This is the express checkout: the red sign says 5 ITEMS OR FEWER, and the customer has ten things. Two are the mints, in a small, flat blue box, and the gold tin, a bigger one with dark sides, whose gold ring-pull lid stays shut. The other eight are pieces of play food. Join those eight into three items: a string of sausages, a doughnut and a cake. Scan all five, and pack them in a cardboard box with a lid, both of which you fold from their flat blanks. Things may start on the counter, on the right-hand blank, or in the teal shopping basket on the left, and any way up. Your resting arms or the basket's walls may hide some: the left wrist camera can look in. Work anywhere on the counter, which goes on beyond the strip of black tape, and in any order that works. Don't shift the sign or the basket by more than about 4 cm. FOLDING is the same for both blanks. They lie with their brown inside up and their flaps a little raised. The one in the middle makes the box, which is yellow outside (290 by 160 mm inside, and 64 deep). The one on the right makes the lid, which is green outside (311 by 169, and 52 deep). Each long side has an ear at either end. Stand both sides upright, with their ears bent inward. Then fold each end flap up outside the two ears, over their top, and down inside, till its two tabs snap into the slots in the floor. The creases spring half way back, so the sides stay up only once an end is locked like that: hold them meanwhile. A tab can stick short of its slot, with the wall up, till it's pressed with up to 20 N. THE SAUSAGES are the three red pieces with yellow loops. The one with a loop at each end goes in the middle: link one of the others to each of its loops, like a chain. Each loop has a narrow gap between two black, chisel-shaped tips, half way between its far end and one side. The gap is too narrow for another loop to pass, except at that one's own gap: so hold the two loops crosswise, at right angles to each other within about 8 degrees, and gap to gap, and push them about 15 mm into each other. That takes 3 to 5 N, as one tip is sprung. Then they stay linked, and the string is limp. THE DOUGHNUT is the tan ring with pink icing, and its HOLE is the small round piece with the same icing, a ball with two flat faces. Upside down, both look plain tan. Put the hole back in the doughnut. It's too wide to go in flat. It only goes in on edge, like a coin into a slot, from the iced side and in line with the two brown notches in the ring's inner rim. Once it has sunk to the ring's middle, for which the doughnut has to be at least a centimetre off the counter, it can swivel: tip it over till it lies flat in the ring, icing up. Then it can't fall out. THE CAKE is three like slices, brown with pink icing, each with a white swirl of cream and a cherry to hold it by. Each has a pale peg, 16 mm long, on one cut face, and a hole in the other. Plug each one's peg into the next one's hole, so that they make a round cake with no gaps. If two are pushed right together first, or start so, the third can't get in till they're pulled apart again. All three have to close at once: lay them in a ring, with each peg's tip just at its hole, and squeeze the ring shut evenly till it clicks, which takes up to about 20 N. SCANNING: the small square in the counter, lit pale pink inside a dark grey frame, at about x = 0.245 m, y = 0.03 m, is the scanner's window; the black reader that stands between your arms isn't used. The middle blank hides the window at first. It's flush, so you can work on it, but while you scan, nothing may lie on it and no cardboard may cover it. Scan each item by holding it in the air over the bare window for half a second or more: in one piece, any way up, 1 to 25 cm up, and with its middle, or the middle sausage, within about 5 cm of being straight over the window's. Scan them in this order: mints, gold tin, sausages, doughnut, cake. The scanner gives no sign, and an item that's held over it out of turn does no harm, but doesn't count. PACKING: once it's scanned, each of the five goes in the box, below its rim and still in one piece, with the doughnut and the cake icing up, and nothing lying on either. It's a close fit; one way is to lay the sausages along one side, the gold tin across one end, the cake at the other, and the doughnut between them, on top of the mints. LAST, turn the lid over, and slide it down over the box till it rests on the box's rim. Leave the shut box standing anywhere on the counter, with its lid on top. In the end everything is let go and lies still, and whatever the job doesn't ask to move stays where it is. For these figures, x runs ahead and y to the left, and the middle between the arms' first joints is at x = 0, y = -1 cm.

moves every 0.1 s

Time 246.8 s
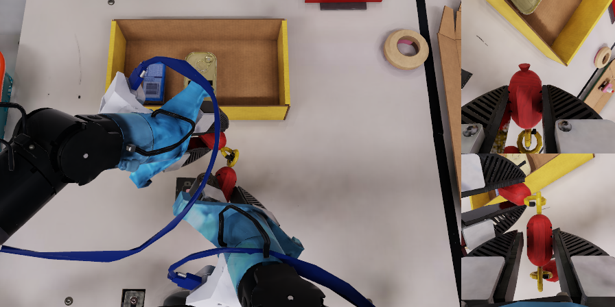C574 R495632278479576561584546471042 L493635297551579532557440556028

R497504500500498501527 L501505501
R498503499500498501508 L501502502
R499503499 L501502501
R499503499 L501502501
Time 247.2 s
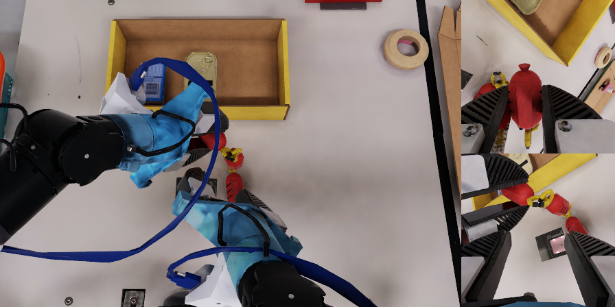C574 R494632278478576561584547472060 L493636297551579532557440556028

R499504499 L501502501
R503491487 L501502501
R507479475 L501502501
R511469466 L501502501
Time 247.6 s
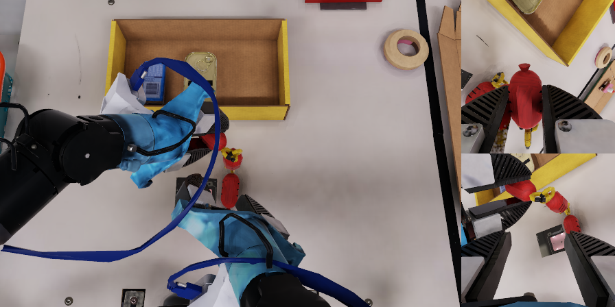C574 R495629274477576561584547473060 L493636297552579532557440556028

R514463464
R521478479495511505500 L494492498
R529494495490521511500 L488484495
R533506506487528515500 L483476492
